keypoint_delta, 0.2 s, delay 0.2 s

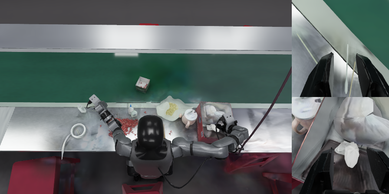R 461 992 353, -21 79 57, 94 1 34, 44. L -326 1147 538, -34 85 40, 69 -7 72, 29. Camera 1167, 1 88 47, 100 -1 0

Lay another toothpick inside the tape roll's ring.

R500500500496500499504500502 L503497503503498506495499500
